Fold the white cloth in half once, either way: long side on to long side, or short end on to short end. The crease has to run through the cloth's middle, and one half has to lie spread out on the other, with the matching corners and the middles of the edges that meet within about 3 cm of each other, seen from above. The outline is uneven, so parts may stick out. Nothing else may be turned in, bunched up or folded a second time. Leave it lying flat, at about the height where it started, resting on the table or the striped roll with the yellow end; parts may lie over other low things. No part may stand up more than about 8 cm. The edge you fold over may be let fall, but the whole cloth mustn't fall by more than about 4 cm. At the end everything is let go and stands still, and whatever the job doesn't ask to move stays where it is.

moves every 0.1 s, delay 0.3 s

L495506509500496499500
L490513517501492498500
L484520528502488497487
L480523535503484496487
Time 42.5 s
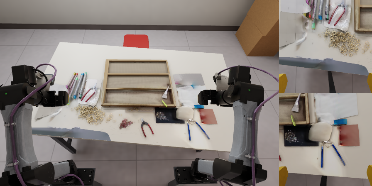C556 R586660349498590544600503500093 L406657345500588548600499502093

L476522540505482496493
L481513531505485497500
L480512531506485497491
L479513533506484497491
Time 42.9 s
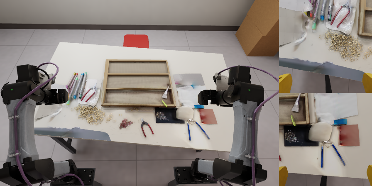C556 R586660349498590544600503500093 L403666353499589546599495513081

L476520537505482496500
L480517530504485497500
L480516530504484497491
L478515532505483497491
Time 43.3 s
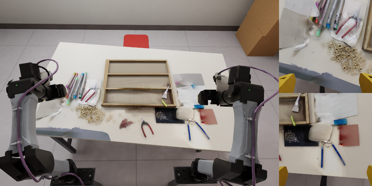C556 R586660349498590544600503500093 L398671361495588548596491526073

L475519537506481497500
L479515530505485498500
L479514530505484498491
L477514531505483498491
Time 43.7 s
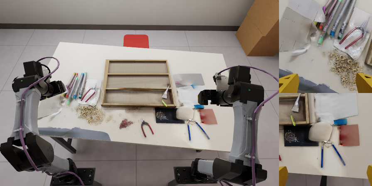C556 R586660349498590544600503500093 L393678370492588548591487539064

L474519537505481497500
L477512531505484498500
L477506533507484499491
L475502536509483499491
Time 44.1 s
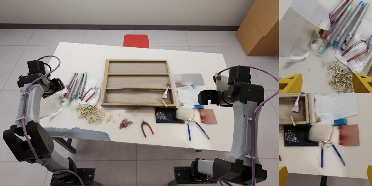C556 R586660349498590544600503500093 L389687377489588546584484551056

L472506541509481498495
L476507532507484499500
L476510531506484498491
L475509533506483498491
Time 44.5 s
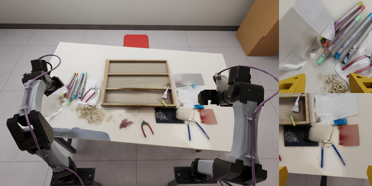C556 R586660349498590544600503500093 L384692386485587546576480562048

L472510540507481498500
L476508531506484499500
L477511529505484499491
L475511531505483498491
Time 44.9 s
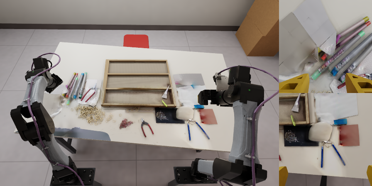C556 R586660349498590544600503500093 L379698395481587546566476572039

L472513536506482498500
L477513527504484498500
L480513520502485498491
L482509518502487499491
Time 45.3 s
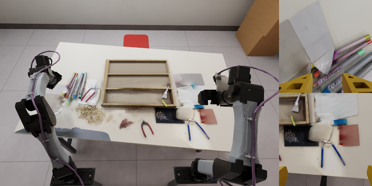C556 R586660349498590544600503500093 L374704404478586546555472579031

L482508516502488499500
L485511510500489499500
L486512505498490498500
L488511503498491499500
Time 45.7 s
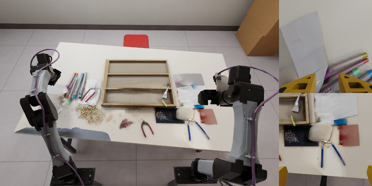C556 R586660349498590544600503500093 L370707411475585547546468583023

L488510502498492499500
L489510501498493499500
L489509502498493499500
L489510502497494499500
